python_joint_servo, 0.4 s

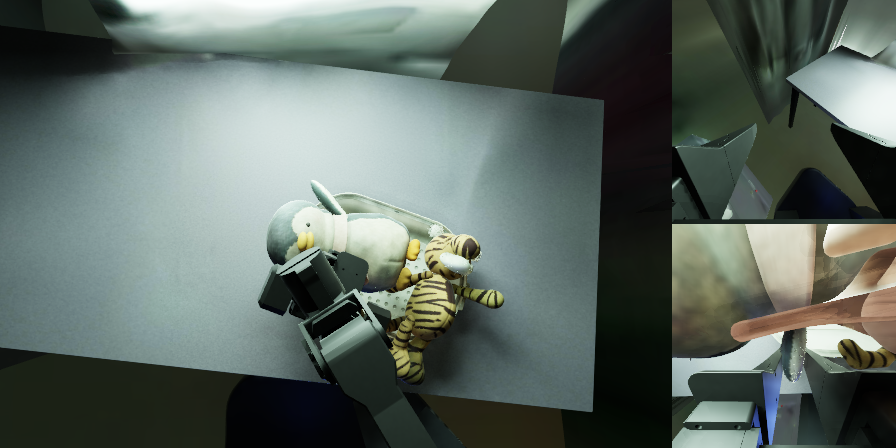R joints -12 94 75 -56 -2 55, 348 -316 120, 27 -2 -96, -88 -40 -24, 17. L joints 0 70 74 -44 1 1, 356 246 280, 77 -2 -64, -3 -100 0, 86. Camera 360 -332 852, 7 -11 -99, -69 -72 4
right.servo_j([-0.207, 1.632, 1.315, -0.974, -0.039, 0.959])
right.gripper.move(0.017)
left.servo_j([-0.008, 1.227, 1.295, -0.761, 0.017, 0.012])
left.gripper.move(0.086)

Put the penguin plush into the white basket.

right.servo_j([-0.211, 1.691, 1.193, -0.797, -0.045, 0.953])
right.gripper.move(0.000)
